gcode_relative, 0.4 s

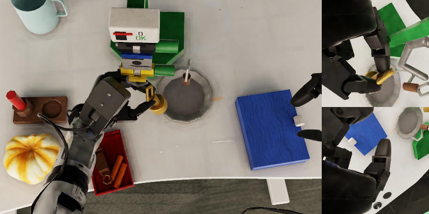R 224 -195 185, 7 71 -70, 99 -10 0, 38, tips 2 58 132, 0 107 127, -44 44 62. L 339 25 78, -10 -89 -44, -99 8 6, 14, tips 18 -72 127, 17 -89 131, -33 -36 59. Camera 65 55 777, 34 -6 -94, -18 -98 0

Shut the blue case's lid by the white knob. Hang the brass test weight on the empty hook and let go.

T1 G91 G1 X0.0 Y0.0 Z0.0 A0.0 B0.0 C0.0 S44.2
T2 G91 G1 X-7.5 Y-11.8 Z41.3 A-3.1 B-0.1 C-3.0 S0.0
